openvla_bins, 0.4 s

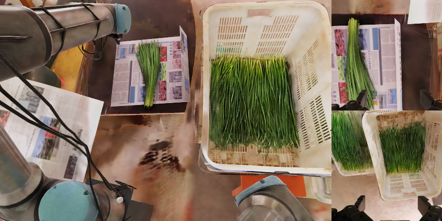R 422 -105 364, 21 -11 97, -97 -16 19, 87. L -234 -271 944, 11 33 94, -99 2 11, 87. Camera 962, -11 -40 -91

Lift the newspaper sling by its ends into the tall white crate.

128 128 128 128 128 128 254 120 147 163 119 128 125 254
